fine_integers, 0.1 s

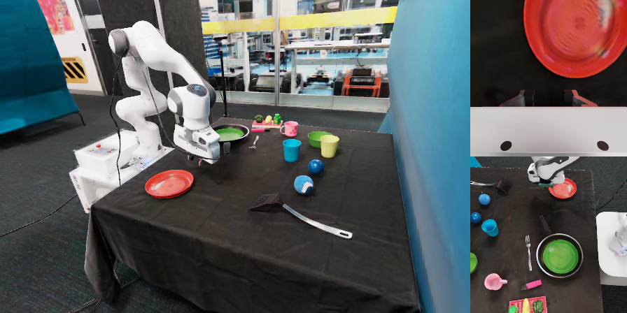R 462 -233 99, -20 4 -98, -96 17 21, 32. Camera 1001 -917 548, -42 78 -46, 90 44 -7
46234,-23278,9880,19270,-22967,-2408,3212

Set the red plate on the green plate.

46323,-29376,9033,19253,-22894,-2458,3218
